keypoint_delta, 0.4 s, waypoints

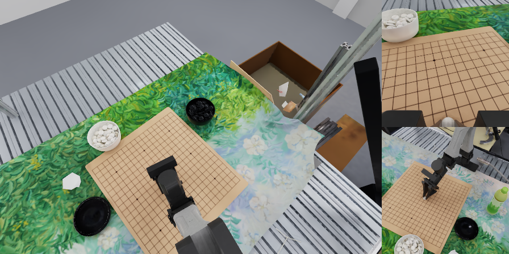R -98 782 225, -40 53 75, 88 -1 47, 18. Camera 805, 0 87 49, 100 0 0

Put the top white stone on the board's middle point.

R503499499500490507492490503
